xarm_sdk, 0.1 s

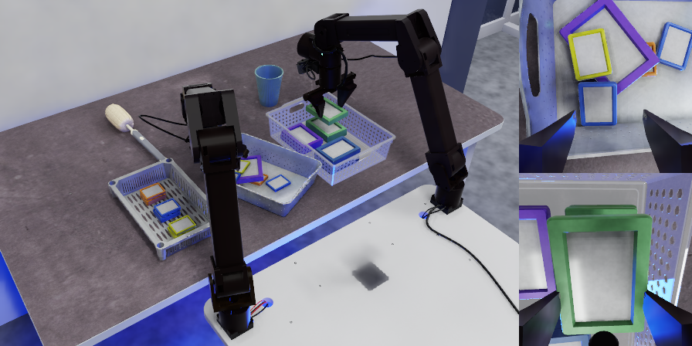R 381 -254 84, -3 -7 -100, -1 -100 7, 66. L 349 99 77, 3 -40 -92, -92 -37 13, 57. Camera -592 658 955, 63 -44 -64, -57 -82 0
right.set_servo_cartesian([381.1, -253.6, 84.4, 175.8, 1.8, -0.5])
right.set_gripper_position(619)
left.set_servo_cartesian([348.8, 99.1, 77.1, 172.2, -22.5, -65.4])
left.set_gripper_position(534)

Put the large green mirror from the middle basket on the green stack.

right.set_servo_cartesian([383.8, -256.6, 55.4, 175.7, 0.6, -1.7])
right.set_gripper_position(566)
left.set_servo_cartesian([360.7, 88.3, 46.4, 172.3, -20.8, -65.4])
left.set_gripper_position(530)
